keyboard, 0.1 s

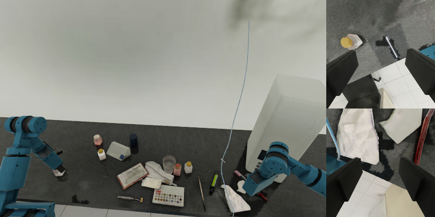R 416 719 378, 1 100 0, 90 -1 43, 50. L -495 639 461, 3 99 16, 85 5 -52, 64. Base. Camera 802, 0 55 83, 100 -1 0

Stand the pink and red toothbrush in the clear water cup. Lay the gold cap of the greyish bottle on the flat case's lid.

R> x1 B 4 -2 0.1
